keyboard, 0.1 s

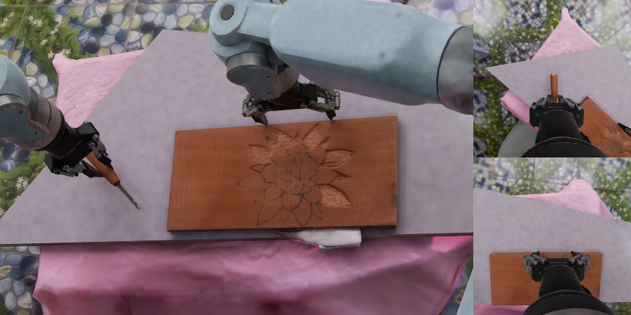R -139 843 389, 1 100 5, 100 -1 -5, 104. L -464 805 324, 0 100 0, 79 0 62, 20. Camera 875, -26 90 36, 96 28 0

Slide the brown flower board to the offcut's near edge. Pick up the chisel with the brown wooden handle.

L> x20
